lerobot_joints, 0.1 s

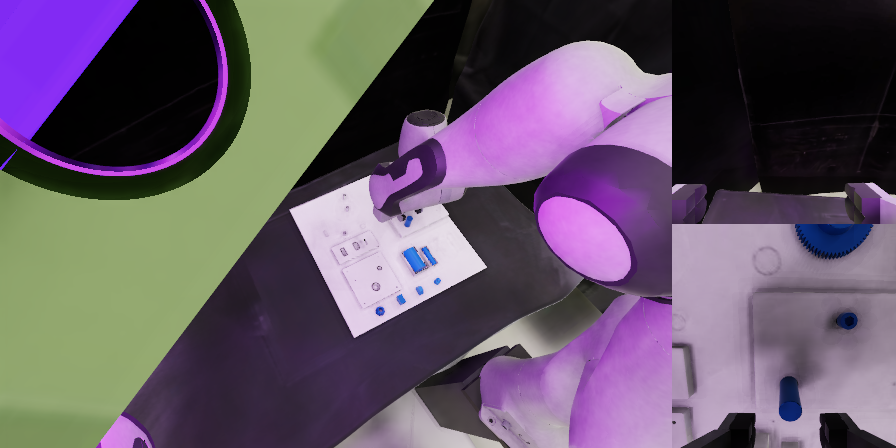R joints 22 20 -28 -140 17 146 31, 441 -315 80, -17 2 -98, -12 -99 0, 37. L joints 1 -39 0 -158 2 177 45, 463 259 495, 85 2 -53, 1 -100 -2, 78. Camera 197 71 813, 39 -26 -89, -55 -83 0
{"right_j1.pos": 21.8, "right_j2.pos": 20.2, "right_j3.pos": -27.5, "right_j4.pos": -139.8, "right_j5.pos": 17.3, "right_j6.pos": 146.4, "right_j7.pos": 31.3, "right_grip.pos": 47, "left_j1.pos": 1.2, "left_j2.pos": -39.1, "left_j3.pos": 0.0, "left_j4.pos": -158.4, "left_j5.pos": 2.1, "left_j6.pos": 177.3, "left_j7.pos": 44.5, "left_grip.pos": 100}

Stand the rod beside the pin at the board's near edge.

{"right_j1.pos": 22.0, "right_j2.pos": 20.0, "right_j3.pos": -28.0, "right_j4.pos": -140.0, "right_j5.pos": 17.2, "right_j6.pos": 146.3, "right_j7.pos": 31.4, "right_grip.pos": 48, "left_j1.pos": 1.2, "left_j2.pos": -39.1, "left_j3.pos": 0.0, "left_j4.pos": -158.4, "left_j5.pos": 2.1, "left_j6.pos": 177.3, "left_j7.pos": 44.5, "left_grip.pos": 100}
